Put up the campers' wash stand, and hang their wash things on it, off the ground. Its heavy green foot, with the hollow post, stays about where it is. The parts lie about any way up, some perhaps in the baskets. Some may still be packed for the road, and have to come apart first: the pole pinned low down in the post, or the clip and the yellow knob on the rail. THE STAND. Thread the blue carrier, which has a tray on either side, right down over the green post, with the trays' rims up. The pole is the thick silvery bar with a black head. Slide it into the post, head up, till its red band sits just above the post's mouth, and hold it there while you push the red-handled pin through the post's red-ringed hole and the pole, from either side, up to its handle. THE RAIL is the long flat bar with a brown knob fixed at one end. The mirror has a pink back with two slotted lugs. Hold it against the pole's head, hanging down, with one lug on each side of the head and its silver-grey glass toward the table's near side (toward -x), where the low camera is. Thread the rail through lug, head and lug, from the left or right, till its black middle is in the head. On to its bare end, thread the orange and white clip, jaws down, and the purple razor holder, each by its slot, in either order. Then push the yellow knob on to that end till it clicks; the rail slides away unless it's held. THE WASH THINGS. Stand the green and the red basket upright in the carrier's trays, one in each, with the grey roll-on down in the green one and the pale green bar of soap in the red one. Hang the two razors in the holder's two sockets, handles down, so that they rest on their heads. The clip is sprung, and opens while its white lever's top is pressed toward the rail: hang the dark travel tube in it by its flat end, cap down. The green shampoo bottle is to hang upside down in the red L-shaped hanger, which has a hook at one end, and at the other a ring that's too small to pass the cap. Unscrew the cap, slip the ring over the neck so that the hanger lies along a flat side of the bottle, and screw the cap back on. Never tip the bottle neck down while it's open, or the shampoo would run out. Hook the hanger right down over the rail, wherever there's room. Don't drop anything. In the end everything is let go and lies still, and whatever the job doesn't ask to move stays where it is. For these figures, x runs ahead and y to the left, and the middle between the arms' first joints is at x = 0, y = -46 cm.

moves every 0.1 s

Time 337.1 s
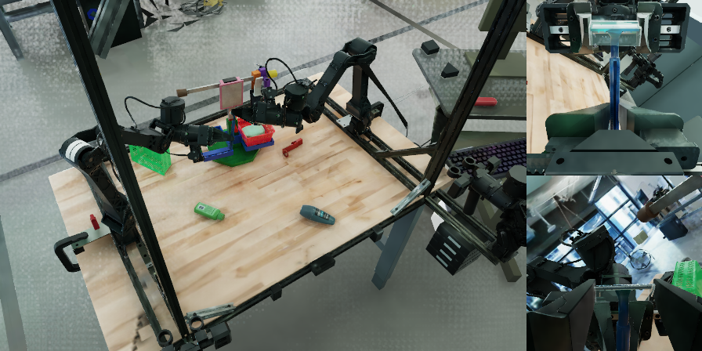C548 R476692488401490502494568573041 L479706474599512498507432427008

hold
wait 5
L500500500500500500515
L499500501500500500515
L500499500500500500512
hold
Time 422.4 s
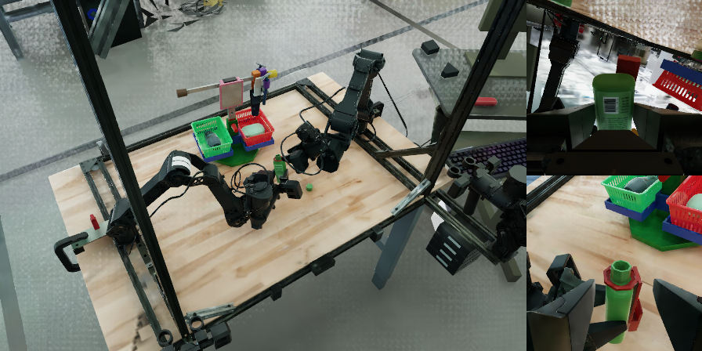C548 R518722473422556527543517589041 L517735470538499592412532537038

R512497498507493488500 L496499500501502503490
R515501498509491485500 L492498499502503506490
R516502498508490484500 L487499499503505509490
R516505499508489485500 L485499499503507510490
R516508500508489485500 L483500498504507511490
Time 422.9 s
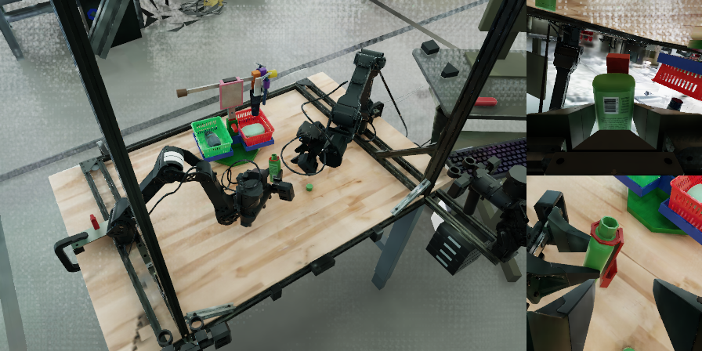C548 R526723472434571524530495595041 L511734470546501589413519545038

R515508500507489485500 L482500497504507511490
R514510499506488485500 L481500497504507511490
R513512500506488485500 L481500496504507511490
R512513501505488485504 L480501495504508511490
R512513501504487485500 L479502494504508511490
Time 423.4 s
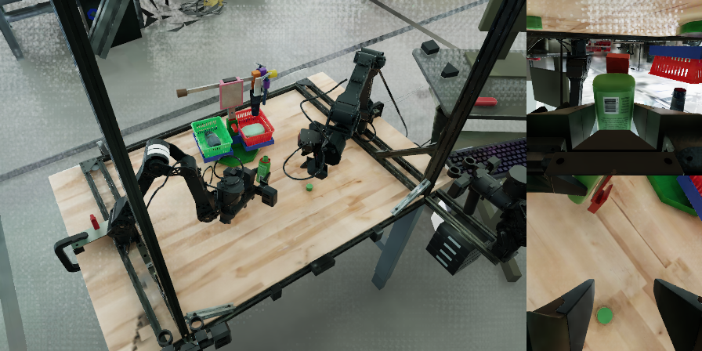C548 R532728473450584520506480598043 L502734467556505583417500556038

R511515501504486485500 L482502494503507510490
R511515501504486485500 L485501495503505508490
R510515501503486486500 L491501498502503504490
R509516501502486486500 L496501500
R508517501501485486500
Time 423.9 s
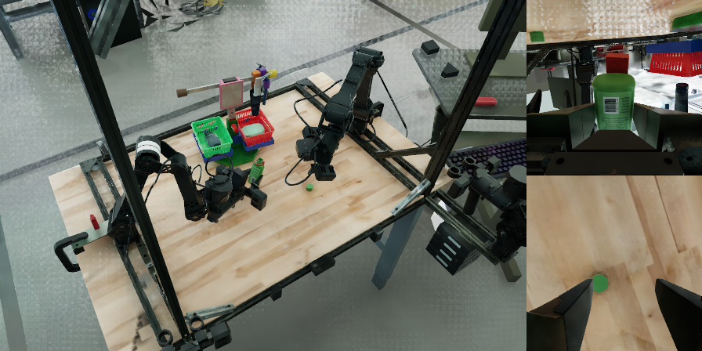C548 R537736473469594515478478595045 L497735466561507579422491562038

R508516500500485486500
R507517500499485486500
R506517500499486487500
R504511500499491492500
R503509499498492494500
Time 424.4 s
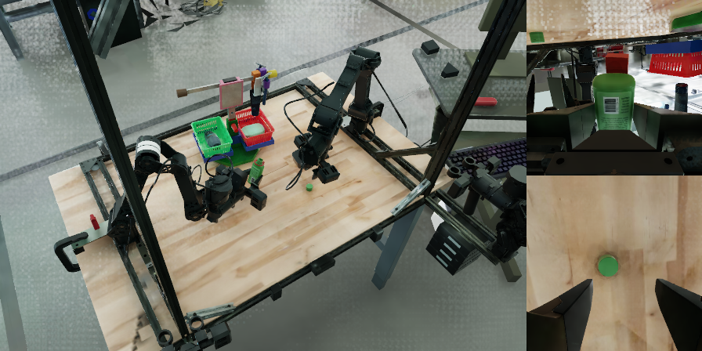C548 R539742473486599508455486588045 L497735466561507579422491562038

R501509499498492494500
R501509500498492493500
R502507500499494494500
R502504500499497497500
R500504500499497498500
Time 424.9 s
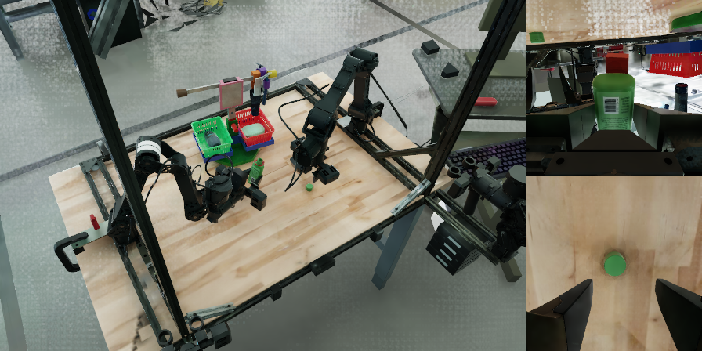C548 R539746473494600504445493584045 L497735466561507579422491562038

R500505499499496497500
R500505499499495496500
R501505499499495496500
R501504500499496497500
R500502500500474499500
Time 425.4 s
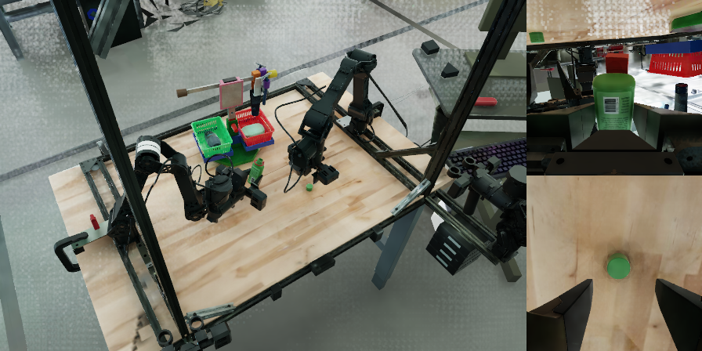C548 R539748473499600502440498580045 L497735466561507579422491562038

R500501500501452500500
R500500500501441500500
R501500500501441500500
R501500500501441501500
R500500500501442501500
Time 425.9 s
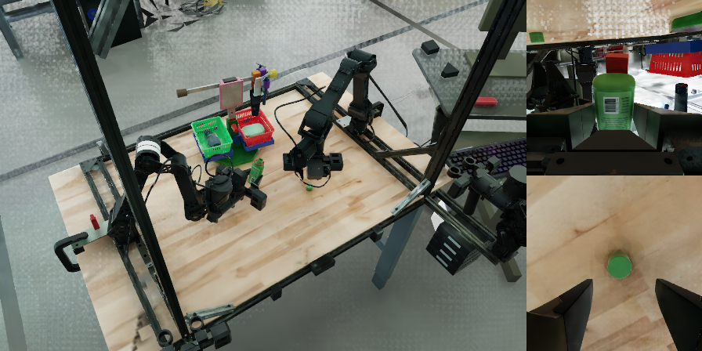C548 R538749472499600501400499499045 L497735466561507579422491562038

R500500500502441501500
R500500500502441501500
R500500500501441501500
R501500500501442501500
R501500501501442501500
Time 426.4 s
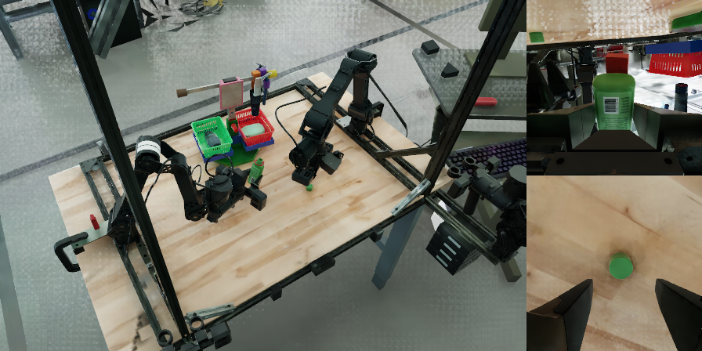C548 R538749469498600500457499410045 L497735466561507579422491561038

R500499501502441501500
R500500500501465500500
R500500499500489500500
hold
hold
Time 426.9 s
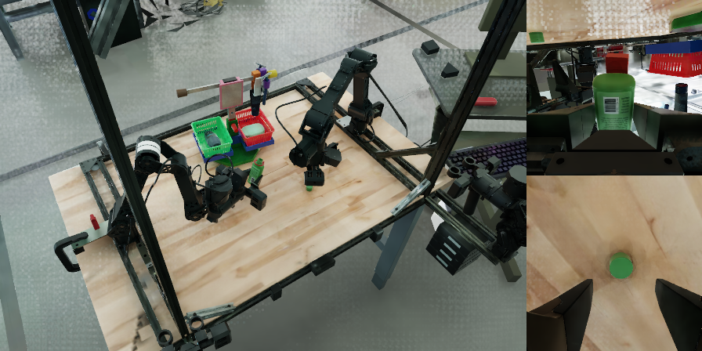C548 R539749469499600499497499400045 L497735466561507579422491561038

hold
hold
R501508501
R501514499
R501521499
R500523499
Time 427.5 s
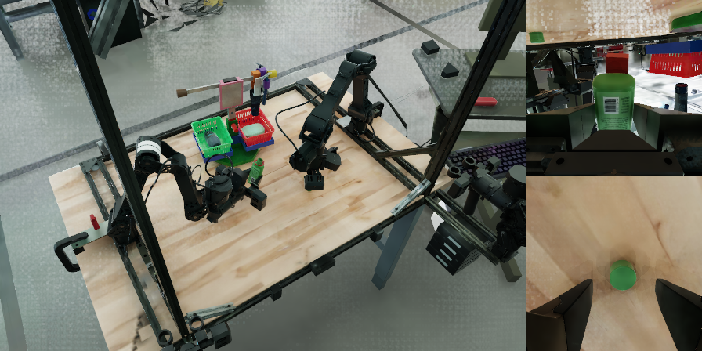C548 R539753469499600499497499400045 L497735466561507579422491561038

R500520499
R500516499
R500508499500500499460
R500503500500500499460
R500500499499500500468
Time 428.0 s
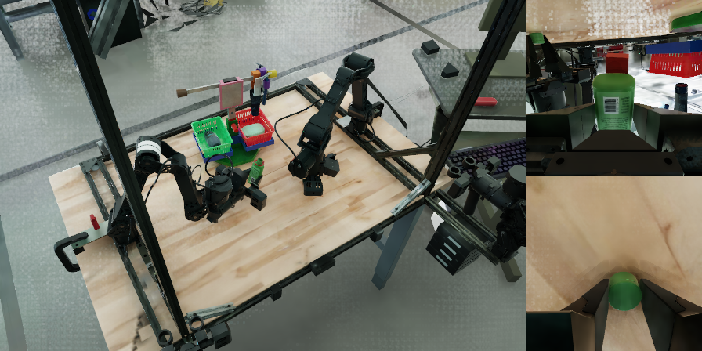C548 R539760469499600499497499400022 L497735466561507579422491561038

R500499500499500500479
R500499500500500500479
R499499499500500500479
R500488499
R500477500
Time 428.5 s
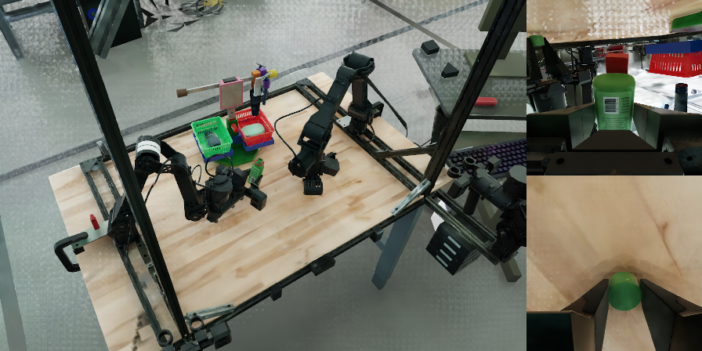C548 R539758469499600499497499400022 L497735466561507579422491562038

R500471500
R501471500
R500482500
R500493500
hold
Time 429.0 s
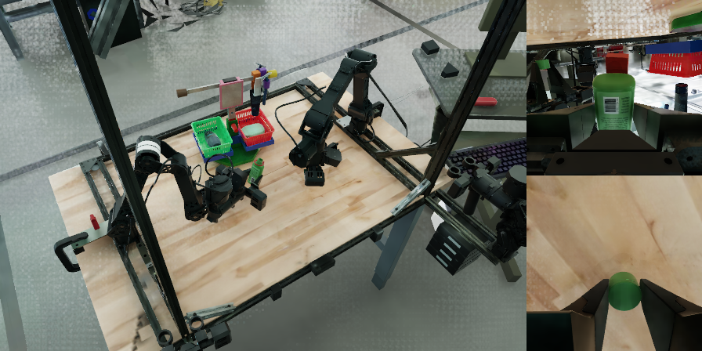C548 R539749469500600499497499400022 L497735466561507579422491562038

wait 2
R495486500498502502490
R490472500496504503490
R480459500493506505490
R476455502493507506490
R470456502493507506490
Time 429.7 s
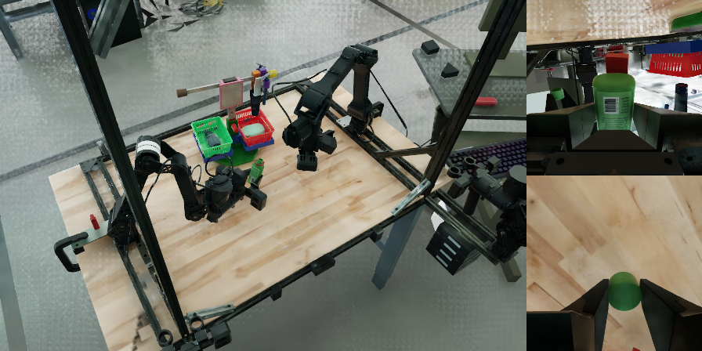C548 R531733469493599491489490401022 L497735466561507579422491562038

R466458501492507506490
R460462501493507507490
R458466500493506507490
R461475499494506506490
R467484499496505505490
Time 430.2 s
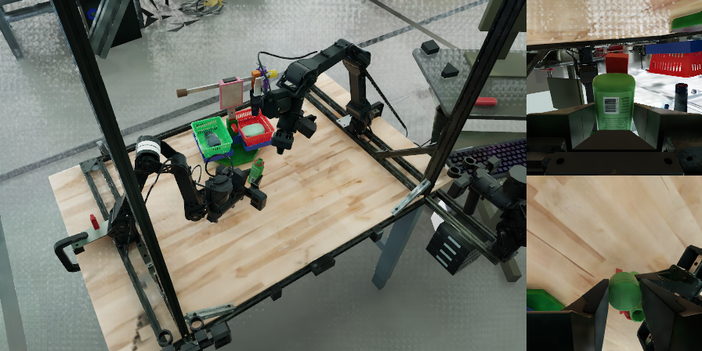C548 R511716469480596481480477405022 L497735466561507579422491562038

R474491499497504503490
R479493499498503503490
R488496500
R491499499499501501490
R489500499498501501490
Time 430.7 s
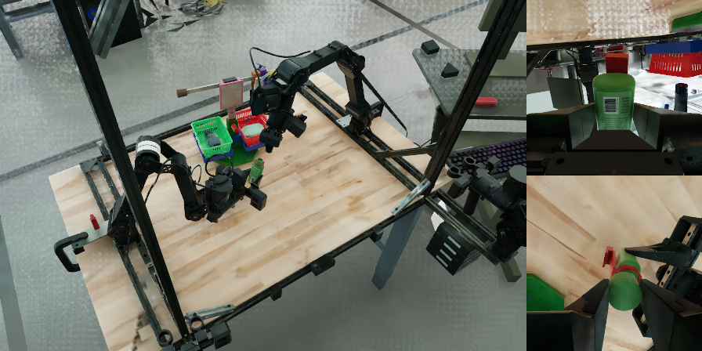C548 R503715469476595479477474406022 L497735466561507579422491562038

R489500499
R491501499499501502490
R493500498
R494500498
R495499499499501501490
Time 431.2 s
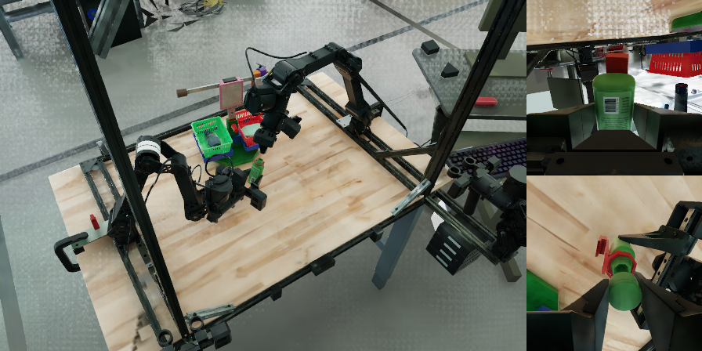C548 R499715468474594478477472407022 L497735466561507579422491562038

R495500500
R495501500
R495499499
R498500500
hold
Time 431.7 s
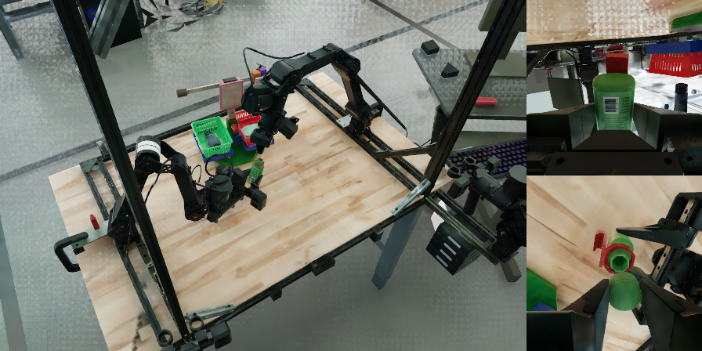C548 R497715468473594478476471407022 L497735466561507579422491561038

hold
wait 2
R500504498499499496490
R500508498498498491490
R499511498497497488490
R499512497497496489490
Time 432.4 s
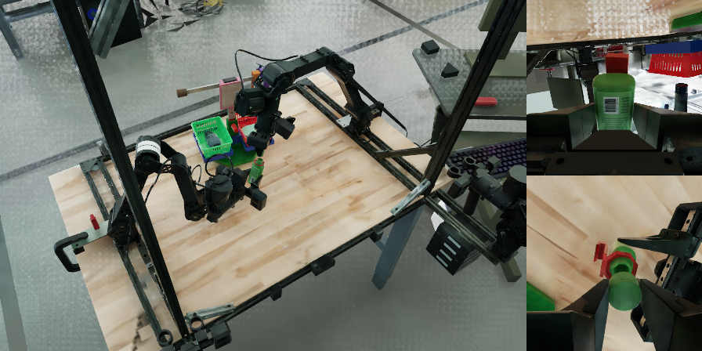C548 R497718467485596475475471407022 L497735466561507579422491561038

R500510497499498493490
R500508497500499497490
R502505497
R503504498500501502490
R502504499502503507490
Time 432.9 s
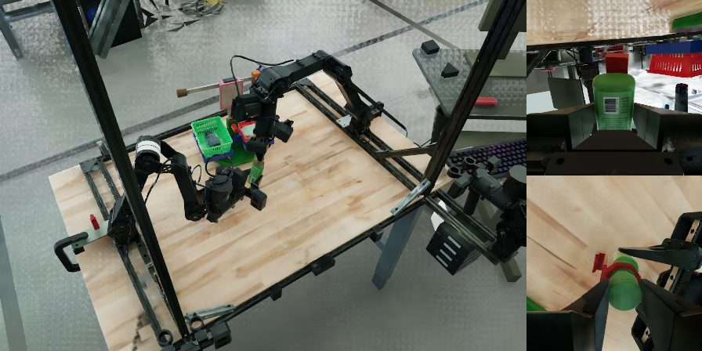C548 R497722466488596474476472407022 L497735466561508579422491562038

R501503499503504512490
R499504500503504510490
R498505500502503508490
R498503499501502506490
R498504499
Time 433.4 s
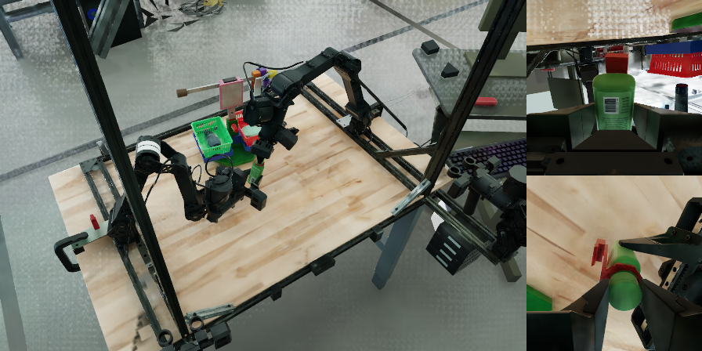C548 R497723466472594479476472407022 L497735466561508579422491562038

R498504499
R499503499
R499503500
hold
R500502500494518495490
R500501500489536491490
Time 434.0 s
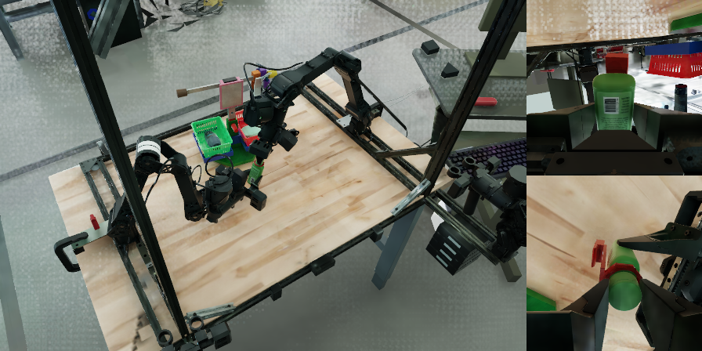C548 R496724466472594479461469413022 L497735466561508579422490561038

R500501500486546489490
R499501499486546490490
R500502500485546489490
R500501500485546489490
R500501500486545489490
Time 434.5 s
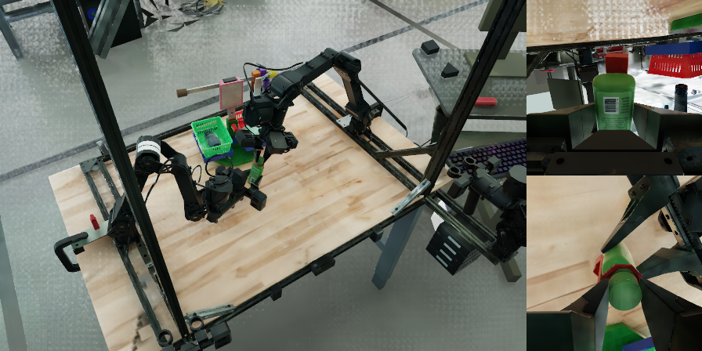C548 R496724468472594480408468478022 L497735466561508579422490561038

R499501499486545490490
R499501500486546489490
R500501500486545489490
R499500500485545490490
R499500499485546490490
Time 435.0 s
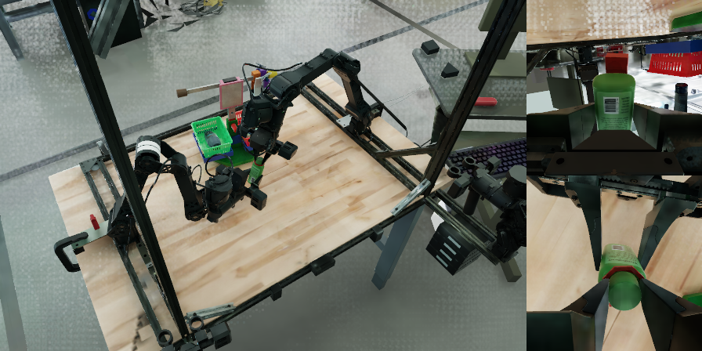C548 R497725469473594481419488557022 L497735466561507579422491561038

R500500500486546489490
R500500500486546489490
R500500500486545490490
R500500500485545490490
R500501500485545489490
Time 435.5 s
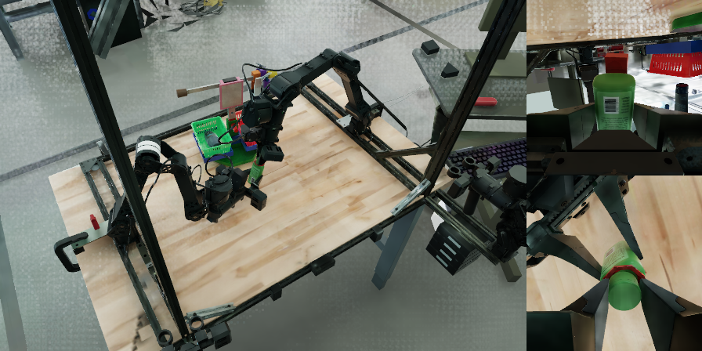C548 R498726469474595481476513596022 L497735466561507579422491562038

R500500500485546489490
R499499501486546490490
R499500501486546489490
R500500501486546489490
R500500500485546489490
